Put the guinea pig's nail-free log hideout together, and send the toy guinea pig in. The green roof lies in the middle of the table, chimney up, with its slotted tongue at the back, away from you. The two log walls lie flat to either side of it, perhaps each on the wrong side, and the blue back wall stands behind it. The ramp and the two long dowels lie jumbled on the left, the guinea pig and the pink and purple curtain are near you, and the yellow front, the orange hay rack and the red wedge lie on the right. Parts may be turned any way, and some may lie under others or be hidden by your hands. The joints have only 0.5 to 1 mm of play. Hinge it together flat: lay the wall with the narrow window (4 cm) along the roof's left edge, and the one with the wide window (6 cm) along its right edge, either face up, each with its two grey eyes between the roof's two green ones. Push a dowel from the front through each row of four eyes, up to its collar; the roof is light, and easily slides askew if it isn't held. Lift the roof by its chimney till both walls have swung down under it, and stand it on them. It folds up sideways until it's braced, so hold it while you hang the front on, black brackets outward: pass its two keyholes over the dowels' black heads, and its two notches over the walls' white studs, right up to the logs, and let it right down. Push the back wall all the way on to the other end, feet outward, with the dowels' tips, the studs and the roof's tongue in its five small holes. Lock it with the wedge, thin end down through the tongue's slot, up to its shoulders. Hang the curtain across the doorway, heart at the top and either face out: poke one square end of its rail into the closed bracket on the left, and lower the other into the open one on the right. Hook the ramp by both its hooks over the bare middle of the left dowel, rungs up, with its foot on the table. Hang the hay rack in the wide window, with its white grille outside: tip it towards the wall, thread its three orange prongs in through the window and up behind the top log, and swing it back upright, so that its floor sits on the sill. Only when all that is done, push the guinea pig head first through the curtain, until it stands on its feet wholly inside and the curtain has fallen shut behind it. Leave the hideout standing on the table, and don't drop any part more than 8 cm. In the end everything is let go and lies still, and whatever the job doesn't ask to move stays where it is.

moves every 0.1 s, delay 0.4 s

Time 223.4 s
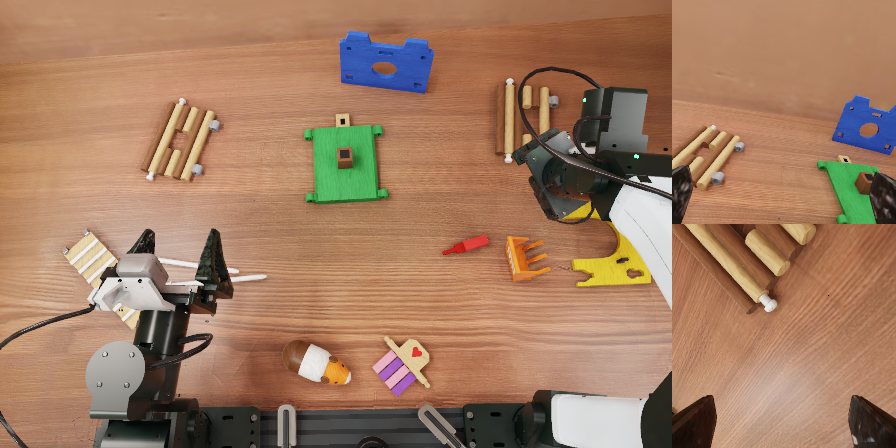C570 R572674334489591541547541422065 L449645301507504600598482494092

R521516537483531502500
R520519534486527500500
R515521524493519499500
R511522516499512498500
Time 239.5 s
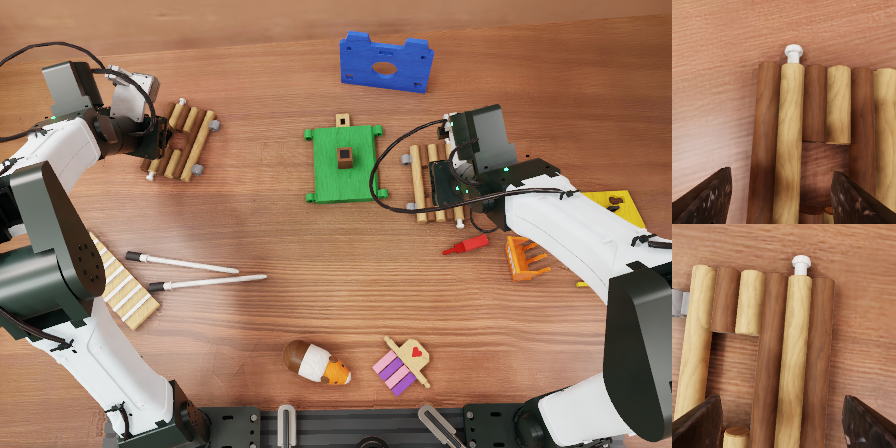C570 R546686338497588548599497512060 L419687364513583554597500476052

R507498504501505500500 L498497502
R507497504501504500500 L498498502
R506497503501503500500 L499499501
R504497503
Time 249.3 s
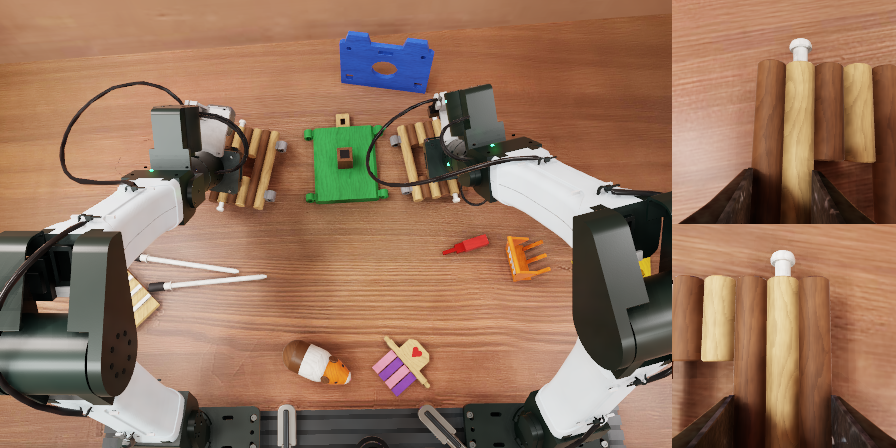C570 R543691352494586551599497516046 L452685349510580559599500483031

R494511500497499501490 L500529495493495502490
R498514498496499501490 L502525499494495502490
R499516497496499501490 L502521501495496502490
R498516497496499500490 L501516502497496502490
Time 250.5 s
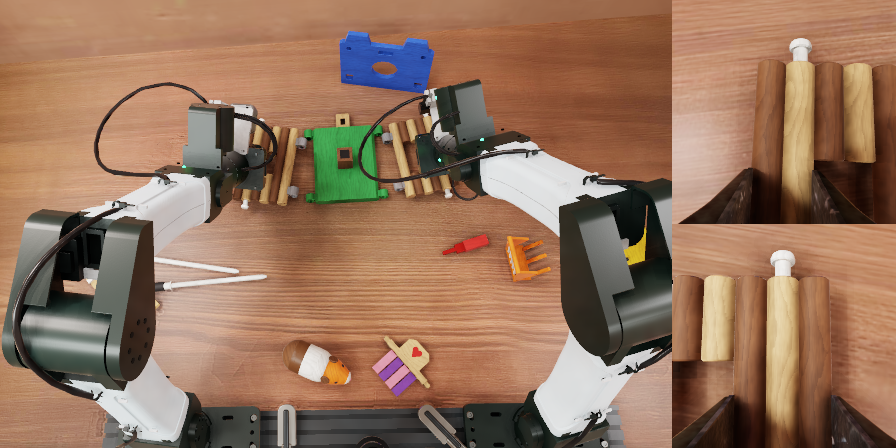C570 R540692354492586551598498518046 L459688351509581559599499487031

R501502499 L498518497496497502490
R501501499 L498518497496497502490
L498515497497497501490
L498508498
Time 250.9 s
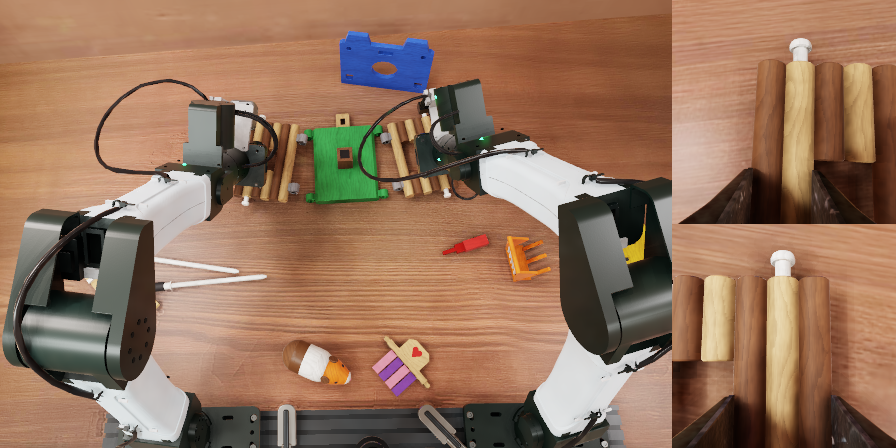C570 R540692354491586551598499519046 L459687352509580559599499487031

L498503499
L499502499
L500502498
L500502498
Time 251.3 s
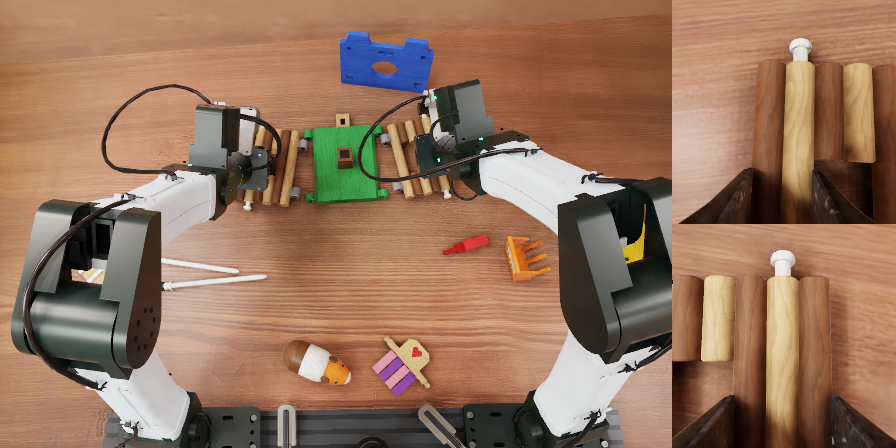C570 R540693354491586550598499519046 L459691351507582557599500489031

L500502498
L500502498
L500502498
L500502498
L500502498
L500502498
R499500500 L498498499
R497500500 L496493500500501500490
R497501500 L494489500501502500490
R497502501499501500490 L495485500502503501490
R496502501 L493485496502502500490
R496502501 L491485493
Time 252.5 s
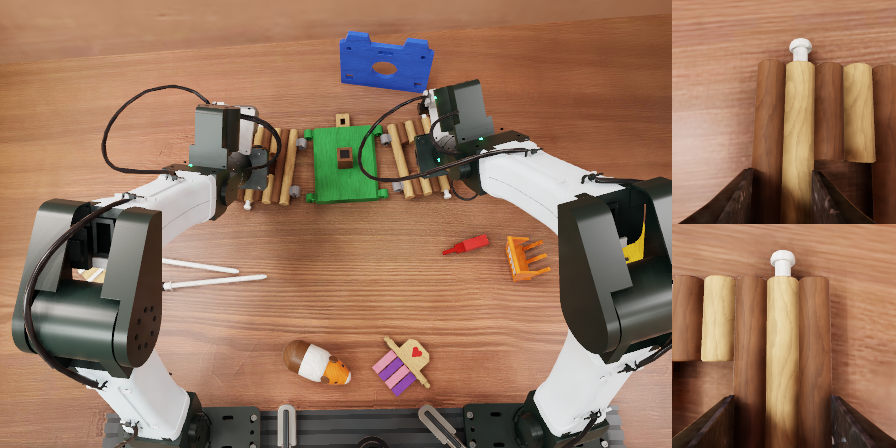C570 R540693354491586550598499519046 L459692352506582557600500490031

R496502500 L491486491501501500490
R496502500 L492488491
R496502499500501500490 L494488494
R496502499 L493486495
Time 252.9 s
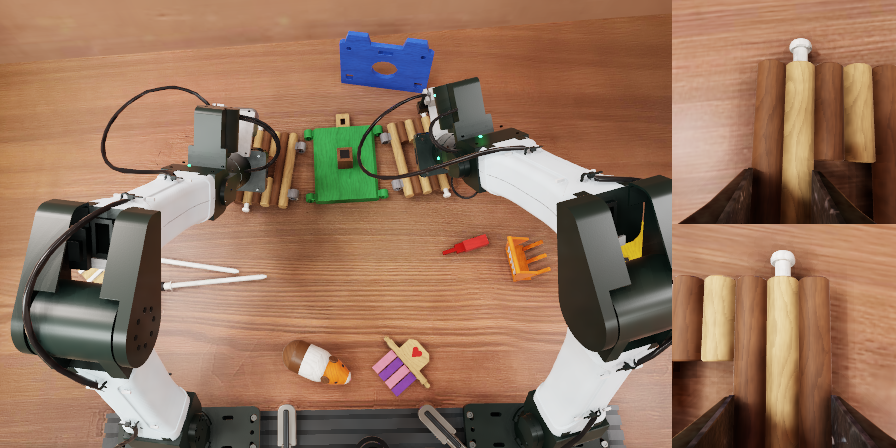C570 R539693355491586550598499519046 L458692350506583556599500489031

R497502500 L492484496503500500490
R499502501 L491482496
R501501503 L493484497
R501498504 L494486498
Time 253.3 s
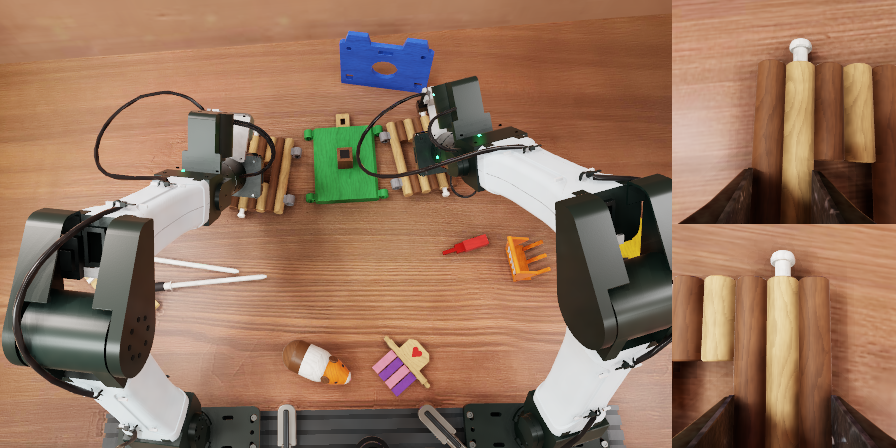C570 R539693355491586550598499518046 L457692348505584555599500490031

R501497504 L495488498
R501498503 L496489498
R501499502 L496489498
R501499502 L496488498
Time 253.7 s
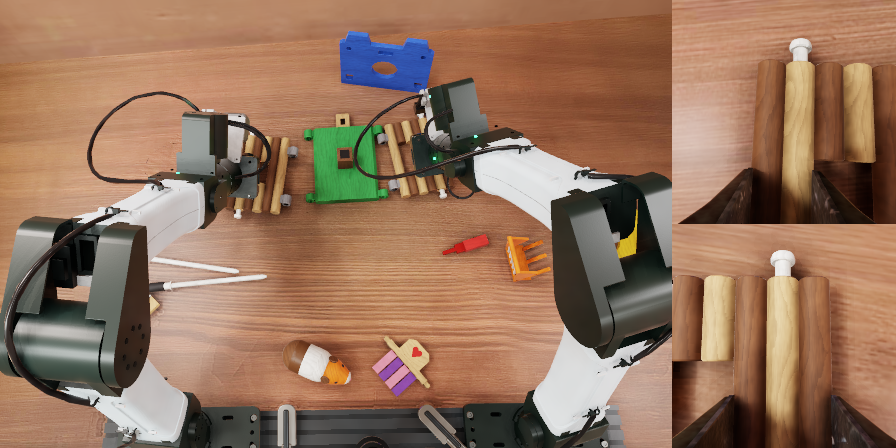C570 R538694355491587549598500518046 L455690347505583555600500490031

R501499501 L497490500
L499494500
hold
hold
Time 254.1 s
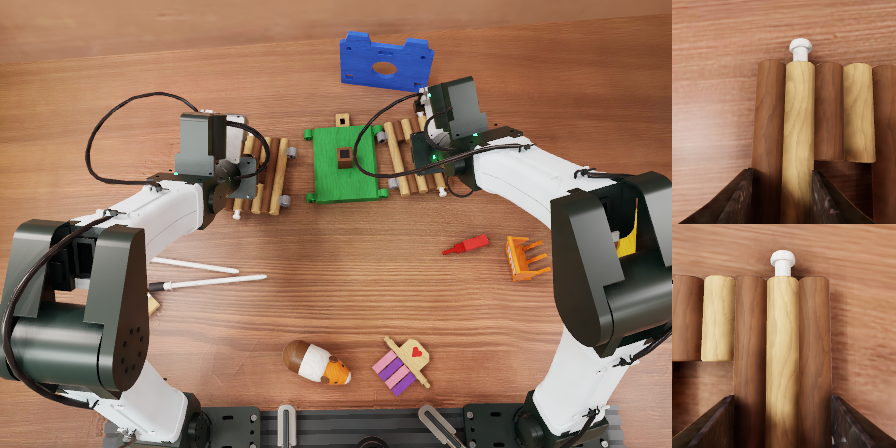C570 R538693355491586550598500518046 L455689347505583556600501490031

hold
hold
hold
R500500499500501500490 L502507499499499500490
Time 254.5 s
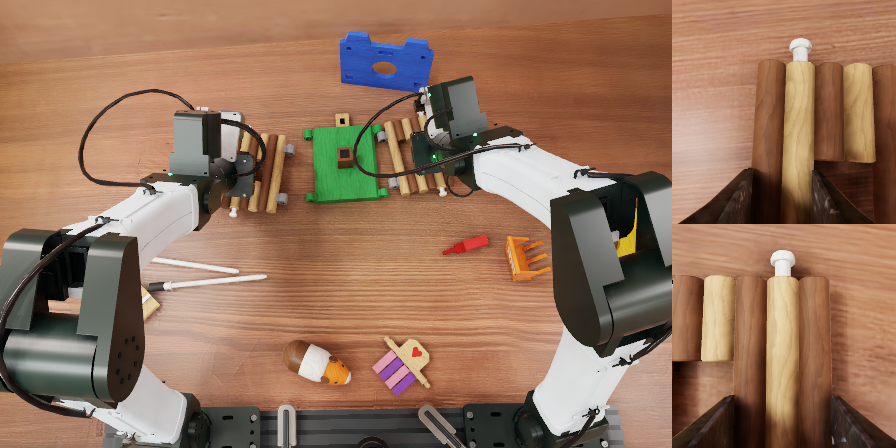C570 R538693355492586550598499518046 L454687347505582557599501490031

R500500498 L503515498498499500490
R498501496500504500490 L504518497
R497501494500505500490 L505519497497499500490
R496501494500506501490 L507517502497499500490
R497502494500506501490 L508514507
R498502494500505501490 L508510512499498500490
R499502494499504501490 L508505515
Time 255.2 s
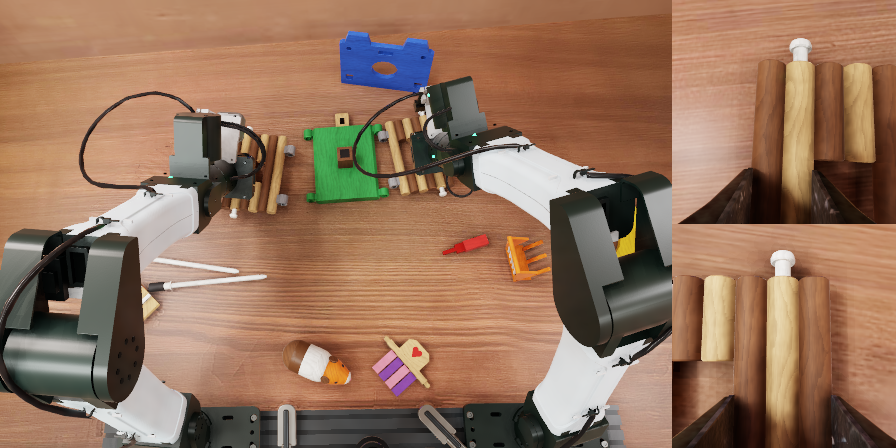C570 R538693355493586550599499516046 L454688346506582558599501489031

R499502494499504501490 L508503516
R499502494499504500490 L509504516
R498502494499504500490 L510506515
R498502494499503500490 L510506513
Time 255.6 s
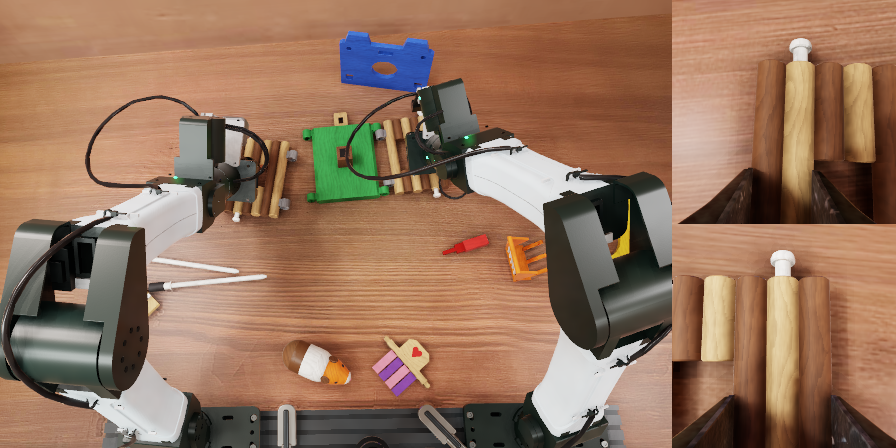C570 R537693355495586551599499511046 L455691346506583555599500489031

R498502494499503500490 L510504511
R498502494500503501490 L508504510
R498502494500503501490 L506504510
R499502494 L504504509
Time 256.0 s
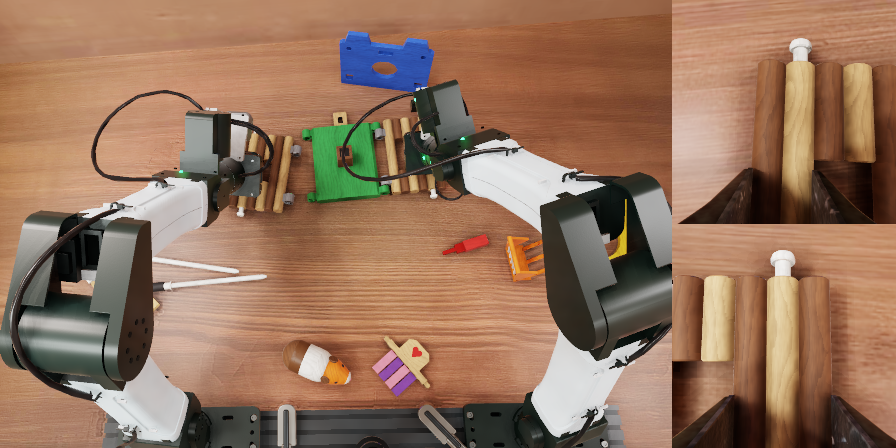C570 R536693355497586551600499508046 L457691348506583556599500489031

R500502494 L504504509
R500502495 L504504509
R500502495 L503504507
R500502495 L501502504
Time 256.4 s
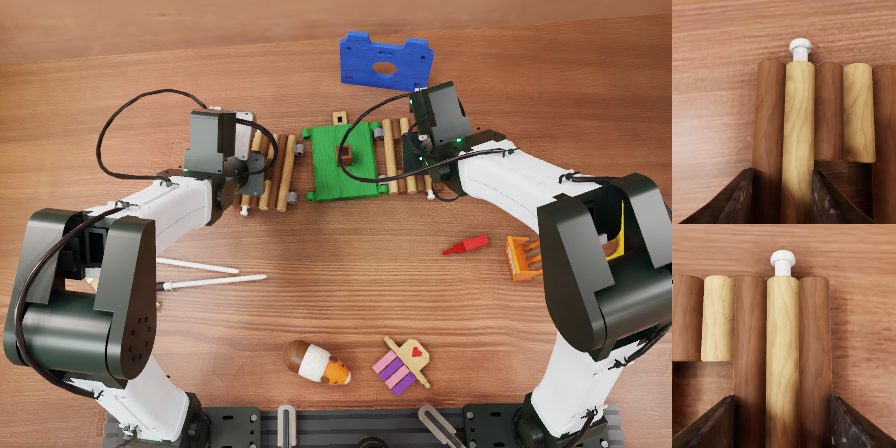C570 R536693354498586552600499505046 L458691349506583556599500489031

R500502495 L500500503
R500502495 L500499502
R500501495
R500500496
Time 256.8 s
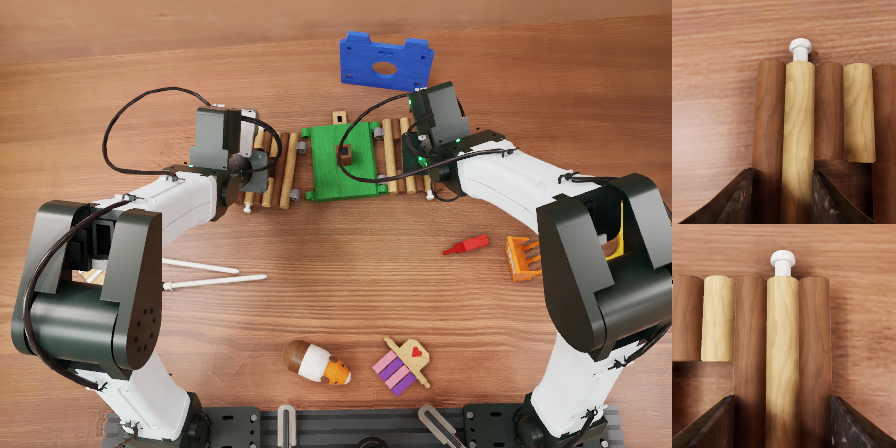C570 R536693354499586552600499504046 L459692350505583556600500490031

R500499498
R500498499
R500499499
hold
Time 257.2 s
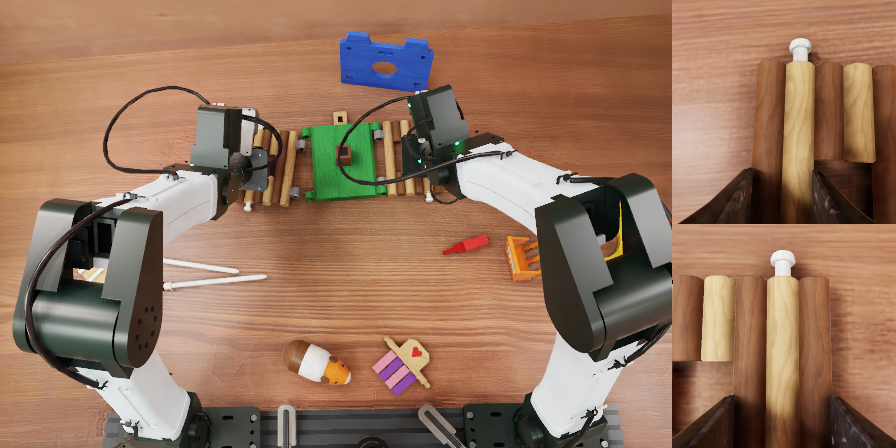C570 R536694353499586551600500503046 L459692351505583556600500491031

hold
hold
hold
hold
hold
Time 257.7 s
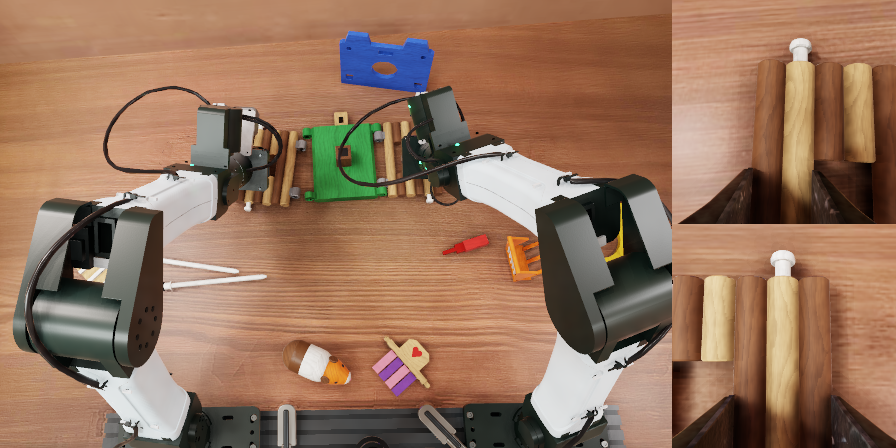C570 R536694353499586551600500503046 L459692351505583556600500491031

hold
R499499501 L501501501
R499499502
R498499503 L502501503
R497499504 L502500504
R497499503 L502500504
R497499503 L502500503
R497499503 L501500503
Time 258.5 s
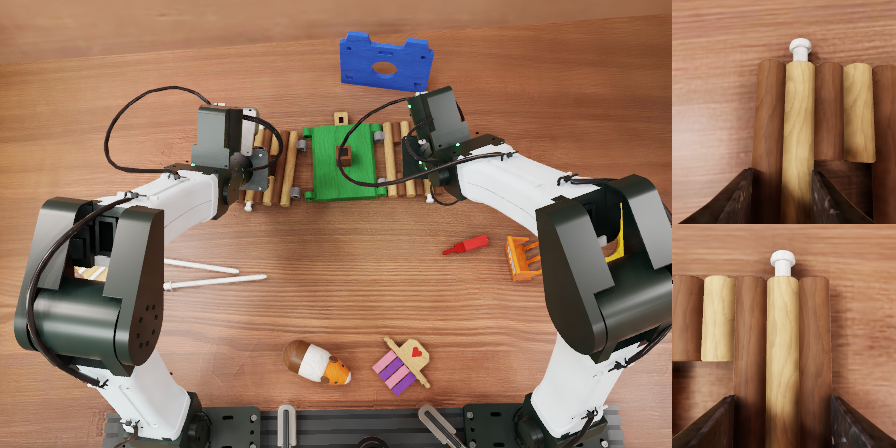C570 R536694353499586551600499503046 L459692351505583556600500491031

R498499503 L500501503500499500490
R498499504 L499501502
R498499504 L499501501
R498499504
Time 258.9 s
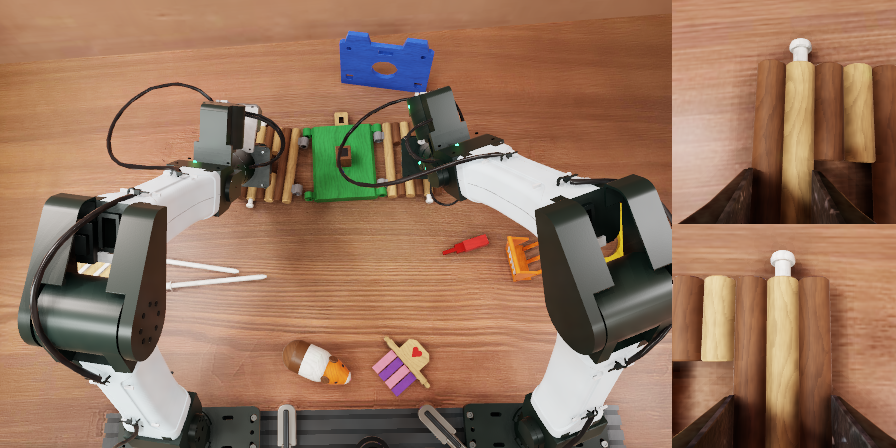C570 R535694353499586551600499504046 L460692353505582557600500491031

R498499504
R499500503
R499500503
R500501502
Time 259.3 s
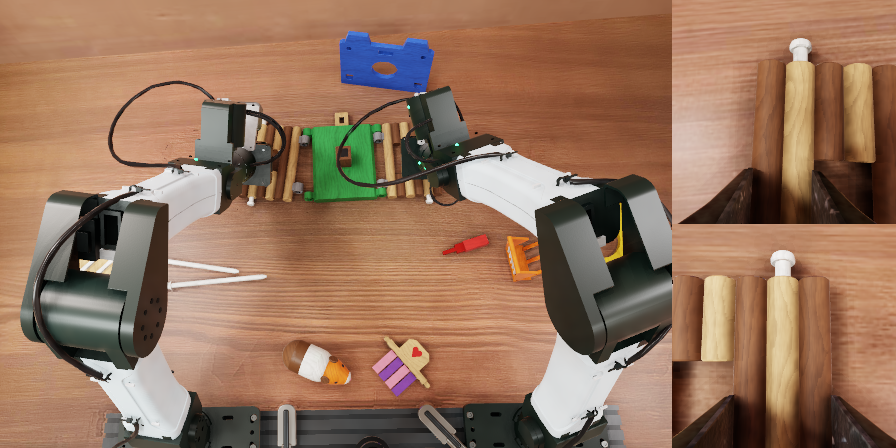C570 R535694353499586551600499504046 L460692354505582557600500490031

R500502501
R500503500
R500503500
R500503500
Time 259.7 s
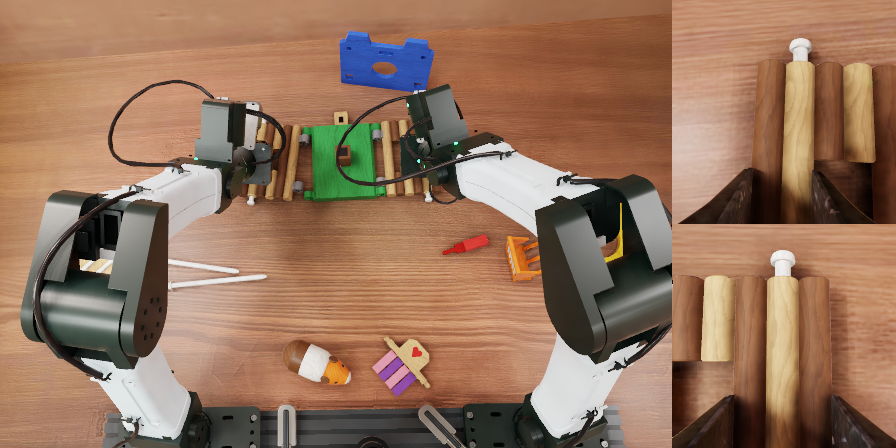C570 R535693353498586551600500504046 L460692354505582557600500491031

R500503500
R500502500
hold
hold
hold
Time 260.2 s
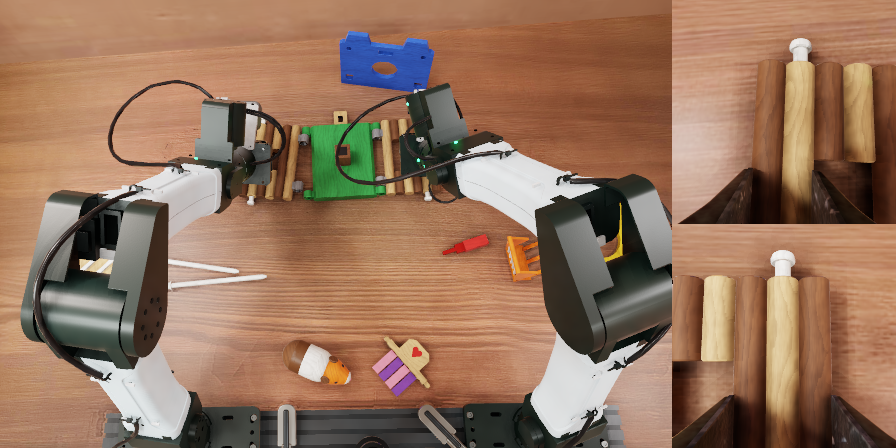C570 R535693354498586551600500504046 L460692354505582557600500492031

L500501498500499500490
L500501496
L501502494500496500490
L502502493500495500490
L502502492499493500490
L501502492499492500490
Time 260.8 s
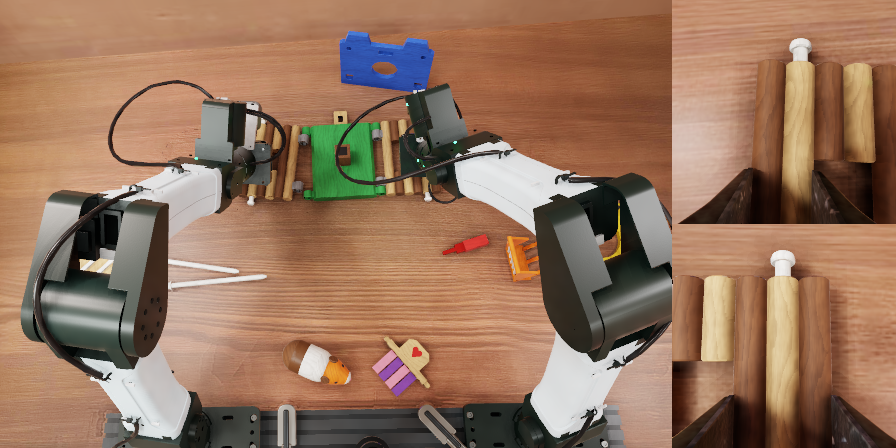C570 R535693354498586551600499504046 L460692354504582557600500492031

L501502492500492500490
L501502493500493499490
L500502493500494499490
L500502493500495499490
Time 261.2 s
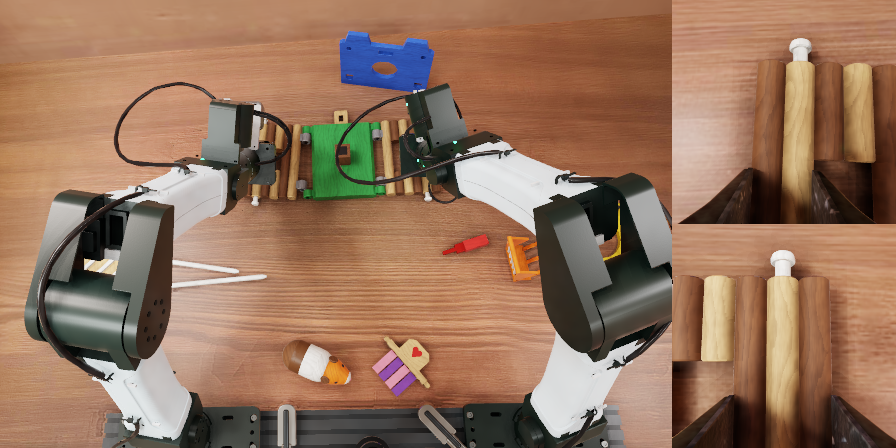C570 R535693354499586551600499504046 L461692354502582557600501496031

L500502492499496500490
L501502492499496500490
L501502493500497500490
L501501494
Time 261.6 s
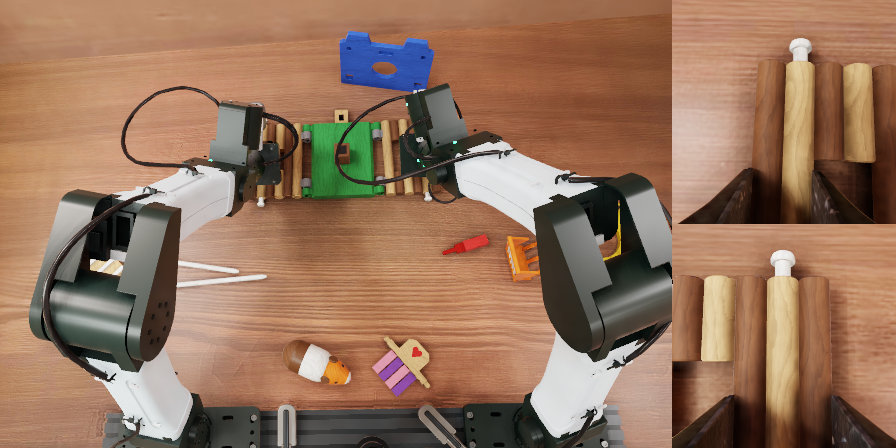C570 R535693354499586551600499504046 L462692353498582557600500502031

L501502494
L501502494
L500502494
L500501495
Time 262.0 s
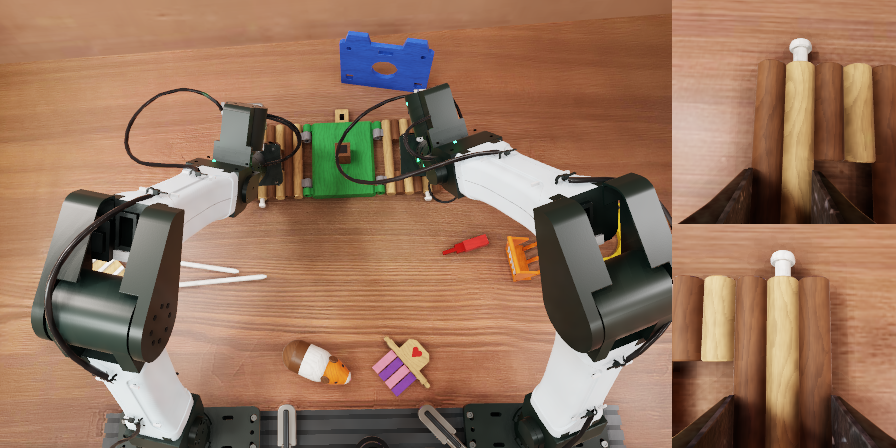C570 R535693354499586552600499503046 L462692353496582557600502504031

L500500496
L501500496
L501500497
L501500497
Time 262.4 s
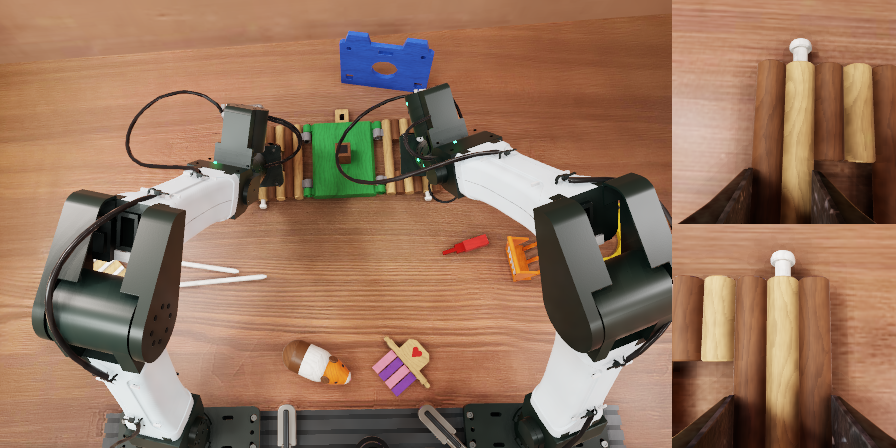C570 R535693354499586552600499503046 L462693352496582557600501506031

hold
hold
hold
hold
